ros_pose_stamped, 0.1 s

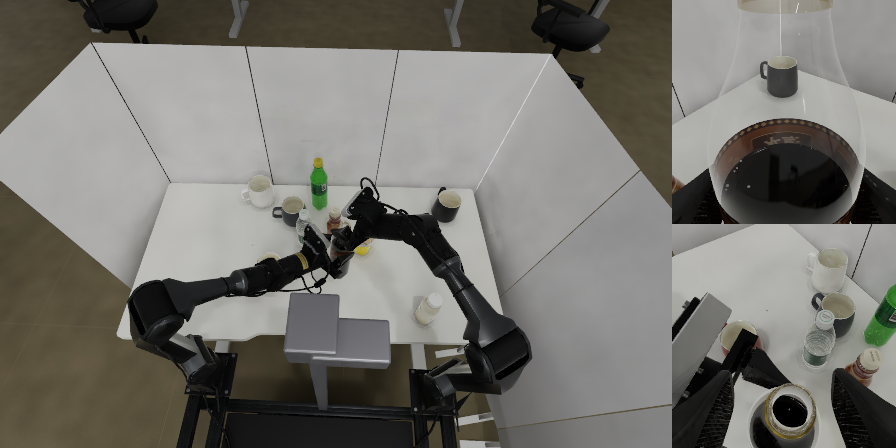R 297 -29 368, 38 70 -60, 88 -48 -1, 56. L 295 -32 259, 60 -72 -35, -77 -64 0, 62. Camera -172 -34 1083, 55 3 -84, 7 -100 2
right_pose: {position: {x: 0.2967, y: -0.0288, z: 0.3677}, orientation: {x: -0.772, y: -0.453, z: -0.382, w: 0.231}}
right_gripper: {position: 0.0558}
left_pose: {position: {x: 0.2946, y: -0.0317, z: 0.2587}, orientation: {x: 0.743, y: -0.347, z: 0.518, w: 0.242}}
left_gripper: {position: 0.0616}

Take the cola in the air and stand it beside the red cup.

right_pose: {position: {x: 0.2935, y: -0.0350, z: 0.3682}, orientation: {x: -0.776, y: -0.454, z: -0.374, w: 0.229}}
left_pose: {position: {x: 0.2958, y: -0.0326, z: 0.2715}, orientation: {x: 0.732, y: -0.342, z: 0.533, w: 0.250}}
left_gripper: {position: 0.0212}
